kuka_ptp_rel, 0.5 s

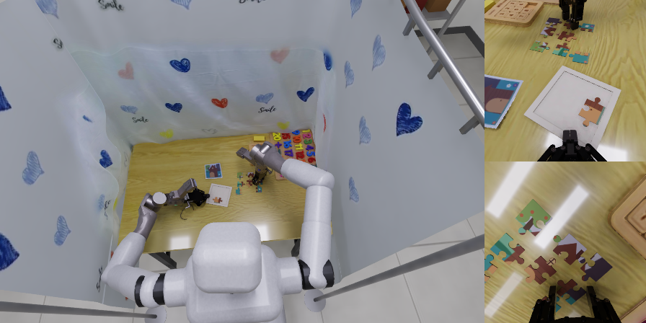R joints 91 17 -126 -59 101 59 7, 512 -150 14, 1 1 -100, 63 -78 0, 40. L joints -23 42 40 -79 -20 6 -53, 454 113 13, 22 -81 -54, -97 -26 -1, 0. Camera -107 -37 1302, 50 -3 -87, -9 -100 -2

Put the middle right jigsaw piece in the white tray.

R: PTP_REL {A1 3.70, A2 -3.56, A3 0.66, A4 -7.47, A5 25.57, A6 -2.02, A7 -24.02}
R: GRIP(33.9)
